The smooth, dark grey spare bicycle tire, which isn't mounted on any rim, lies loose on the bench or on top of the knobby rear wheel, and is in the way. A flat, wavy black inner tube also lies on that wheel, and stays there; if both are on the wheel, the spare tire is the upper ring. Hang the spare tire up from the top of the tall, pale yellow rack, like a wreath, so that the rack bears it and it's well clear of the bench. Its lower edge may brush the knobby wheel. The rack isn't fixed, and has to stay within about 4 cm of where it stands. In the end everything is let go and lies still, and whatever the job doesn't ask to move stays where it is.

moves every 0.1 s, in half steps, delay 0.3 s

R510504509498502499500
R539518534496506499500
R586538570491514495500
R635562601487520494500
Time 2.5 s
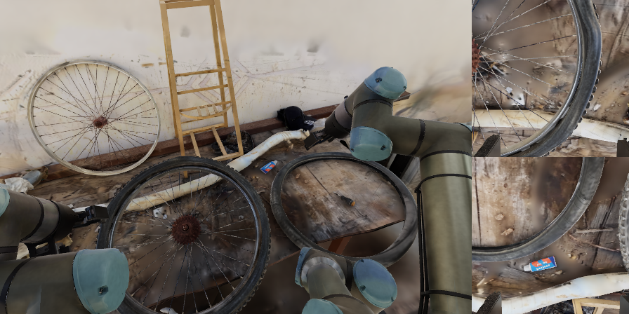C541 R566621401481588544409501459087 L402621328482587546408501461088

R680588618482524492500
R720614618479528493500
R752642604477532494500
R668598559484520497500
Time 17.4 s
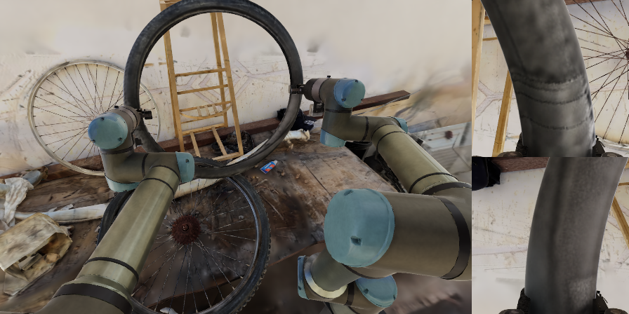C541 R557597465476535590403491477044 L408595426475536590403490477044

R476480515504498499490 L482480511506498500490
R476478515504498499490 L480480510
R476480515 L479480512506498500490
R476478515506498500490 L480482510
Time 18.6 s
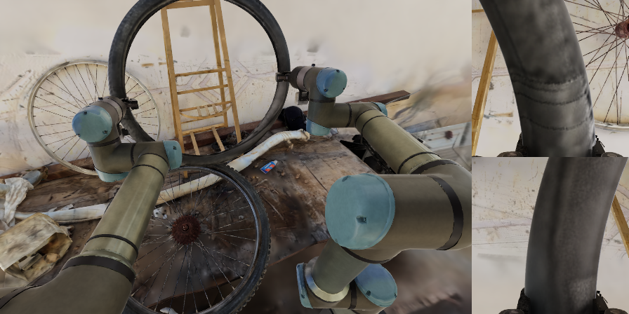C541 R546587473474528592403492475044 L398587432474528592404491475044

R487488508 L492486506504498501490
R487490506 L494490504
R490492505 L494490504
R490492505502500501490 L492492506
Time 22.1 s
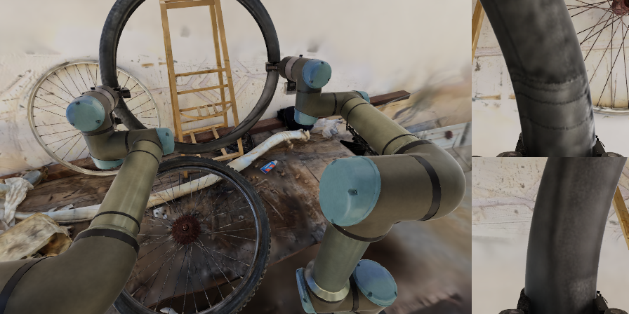C541 R537581484473523593404492474044 L390581442472523593404492474044

R493500529 L492500531502500501490
R495500528504500501490 L494504532
R495500528 L493502529
R493502527 L493504529502500501490
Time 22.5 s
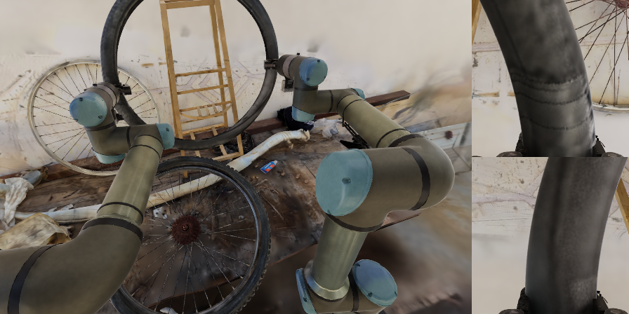C541 R536580489473522594404492474044 L389581448472522594404492474044

R493504527502500501490 L492506531
R493506527 L494506532504502501490
R494504517 L496504520
R495504515502500501490 L495506515
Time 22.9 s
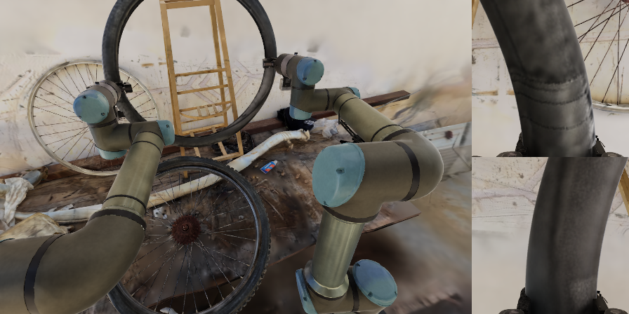C541 R535581495473520594404492474044 L388581453472521594404492474044

R495506515 L497506516
R494508517 L496508520
R498508514 L497510516
R496510511502502501490 L498512514502500501490
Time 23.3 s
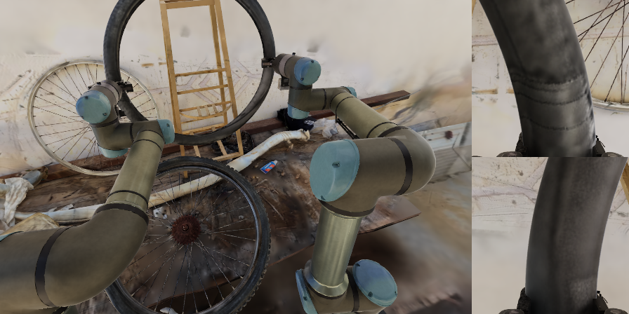C541 R534582499473519594404492474044 L386582458473519594404491474044

R496512511 L496512513
R497510510 L496510511
R500510506 L498510508
R501510504 L498512506
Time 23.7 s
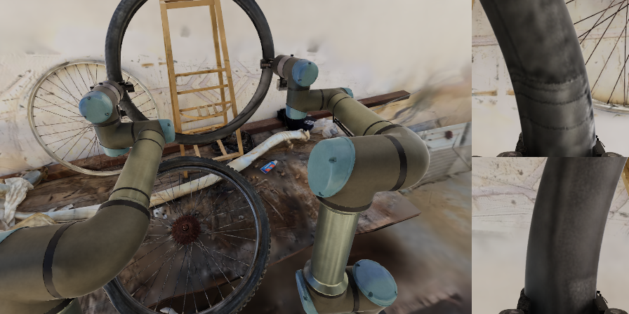C541 R533584501473518595404492474044 L386584461473518595404491474044

R499510504 L499512504
R499512504 L496514505
R499510504 L497512503
R499510504 L497512503
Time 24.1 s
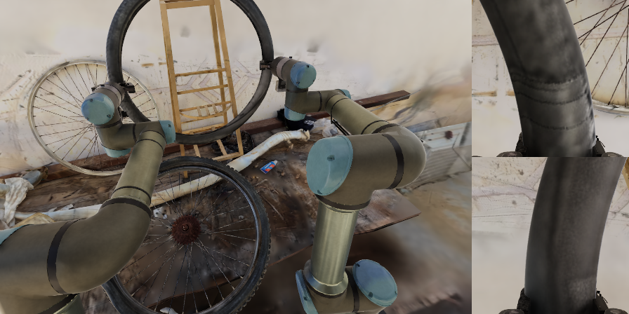C541 R533585502473518595404492474044 L386586462473518595404491474044

R499508502 L499508502
R499508502 L499508502
R499508502 L499508502
R499508502 L499510502
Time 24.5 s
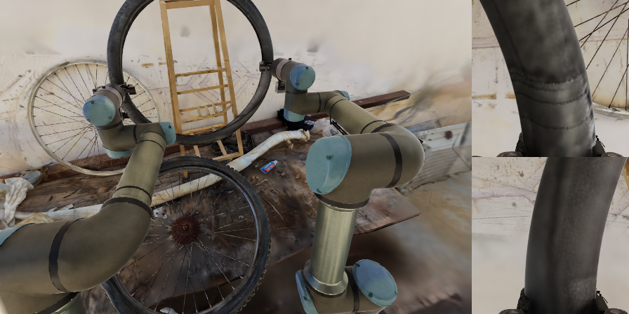C541 R533586503473518595404492474044 L385587462473518595404491474044

R500508500 L499510502
R500508500 L499508502
R500508500 L499508502
R499506502 L499510502
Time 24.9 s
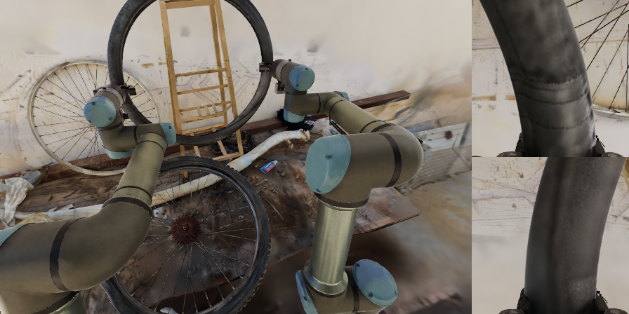C541 R533588503473518595404492474044 L385588463473518595404491474044

R499508502 L499510502
R499508502 L499510502
R500508500 L499510502
R500510500 L499510502
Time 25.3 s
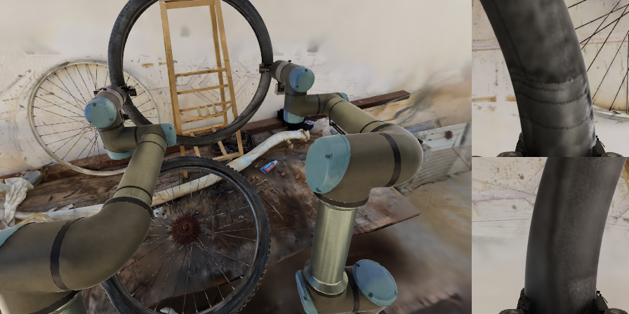C541 R533588503473518595404492474044 L385589463473518595404491474044

R499510502 L499510502
R499508502 L498508499
R499508502 L498506499
R502506501 L498504499
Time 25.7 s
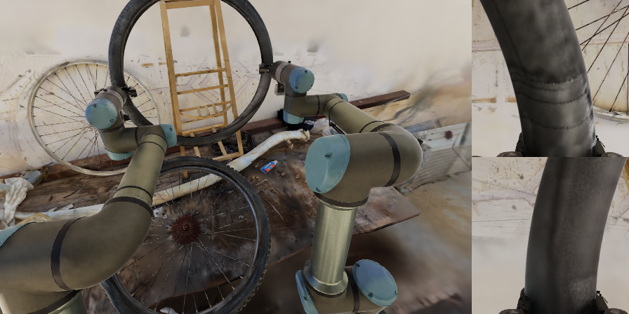C541 R533589503473518595404493474044 L385589463473518595404492474044

R502506501
R502506501
R502506501
R502506501
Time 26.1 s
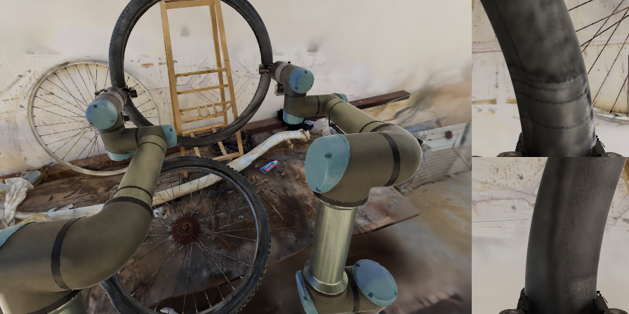C541 R533589503473518595404492474044 L385590463473518595404491474044

R502504501
R502504501
R502504501
R502504501500500500540 L501502498500500500540
R503502499500500500540 L501500498500500500540
R503500497500500500540 L499498496500500500540
R503498497500500500536 L502492494502500501536
R502492492500500500524 L504490493502500501523
R504490489500500500512 L505492491500500500510
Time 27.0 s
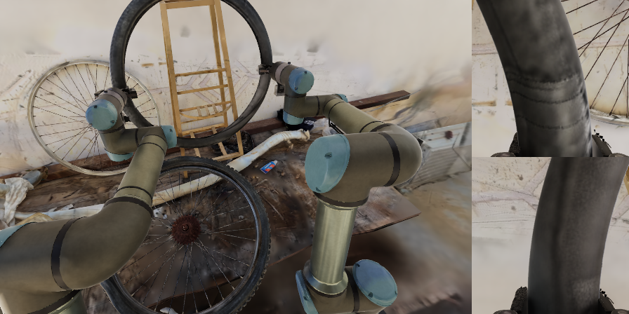C541 R533590503473518595404492474063 L385591463473518595404491474065

R507482477 L511484480
R511476468 L514478471
R515458448 L521462450
R521448437 L524454439
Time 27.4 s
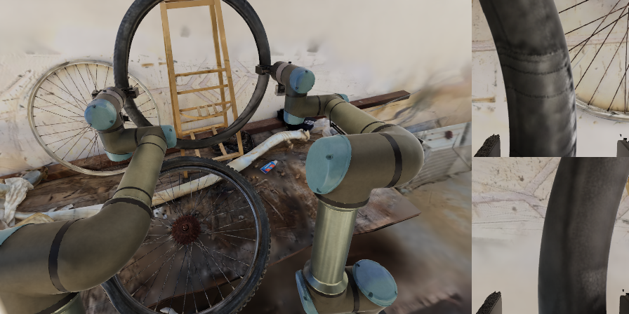C541 R534589501473518595404492474087 L385589461473518594404491474088

R524440426 L526446426
R524442426 L527444429
R519450435 L522452438
R517460449 L521462450
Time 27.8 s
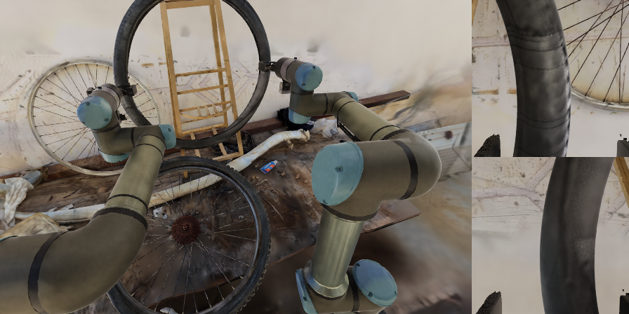C541 R537581491473518595404492474087 L389581450473518594404491474088

R509478471 L511482474
R504490487 L508494490
hold
L504502501
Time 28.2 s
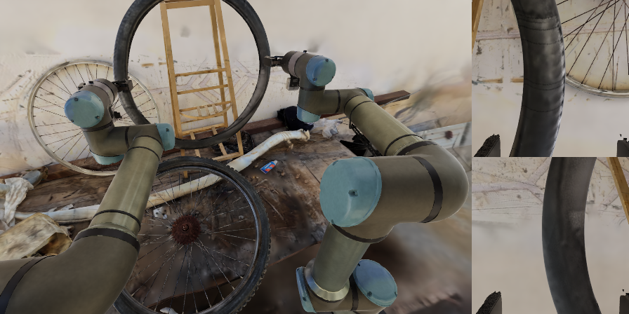C541 R540574482473518595404492474087 L392574441473518595404491474088

hold
hold
hold
hold
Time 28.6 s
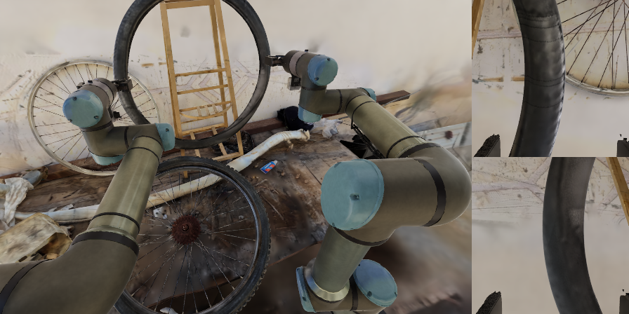C541 R540573481473518595404492474087 L392573441473518595404491474088

hold
hold
hold
hold
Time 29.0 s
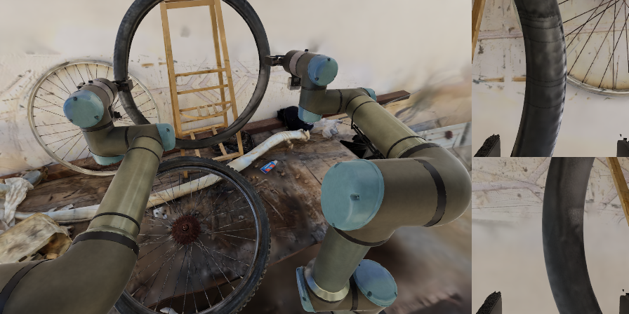C541 R540573481473518595404492474087 L392573441473518595404491474088

hold
hold
hold
hold
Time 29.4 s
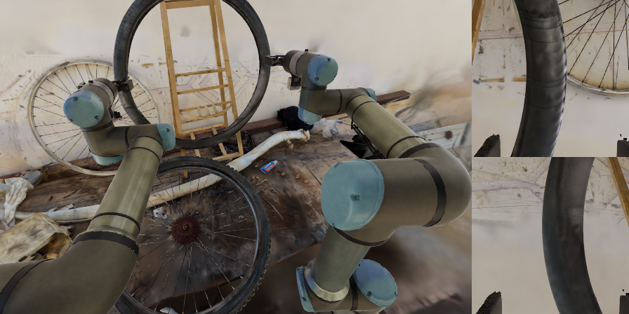C541 R540573481473518595404492474087 L392573441473518595404491474088

done
